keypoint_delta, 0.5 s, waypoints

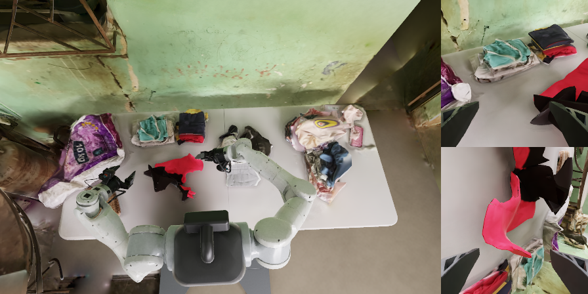R -101 1200 422, -82 58 4, -57 -80 -16, 79. L -459 1130 331, 28 61 74, 94 1 -35, 80. Camera 1321, 0 93 37, 100 1 0

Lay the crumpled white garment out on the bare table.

R546418509542525473523542579
